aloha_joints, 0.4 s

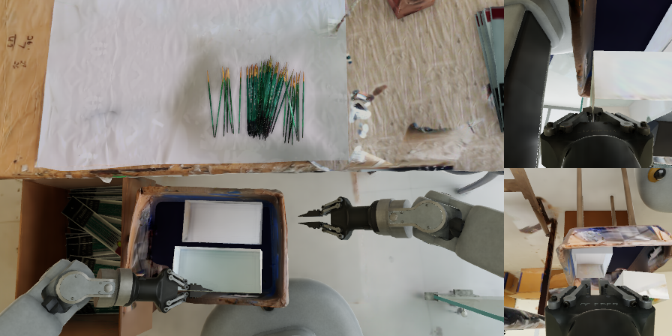R joints -28 30 -66 85 -142 -20 23, 342 -143 -66, 20 80 -57, -97 24 0, 13. L joints 38 -34 52 -81 152 22 -50, 232 107 -68, -27 -79 -56, 96 -25 -12, 2. Camera 300 -71 858, 20 2 -98, -23 -97 -6
[0.663, -0.587, 0.910, -1.409, 2.654, 0.376, -0.878, 0.02, -0.488, 0.528, -1.150, 1.478, -2.478, -0.347, 0.408, 0.13]

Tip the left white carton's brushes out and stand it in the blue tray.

[0.673, -0.618, 0.914, -1.350, 2.665, 0.403, -0.872, 0.00, -0.488, 0.527, -1.149, 1.479, -2.479, -0.346, 0.409, 0.14]
